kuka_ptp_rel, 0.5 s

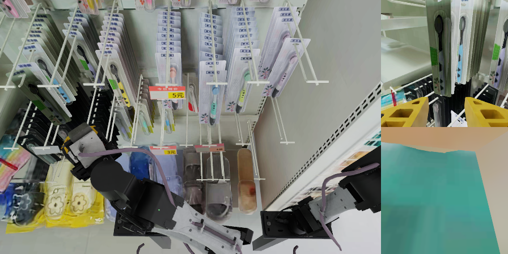R joints -65 91 94 -60 -47 -47, 270 -508 789, 83 -1 -56, -3 -100 -2, 94. L joints 69 9 43 -33 27 0, 122 346 842, 73 68 2, 68 -73 0, 30. Camera -151 80 1371, 49 2 -87, 1 -100 -2

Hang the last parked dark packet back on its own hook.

R: GRIP(94.0)
L: PTP_REL {A1 18.03, A2 15.77, A3 -4.60, A4 20.31, A5 25.94, A6 0.09}
L: GRIP(31.0)
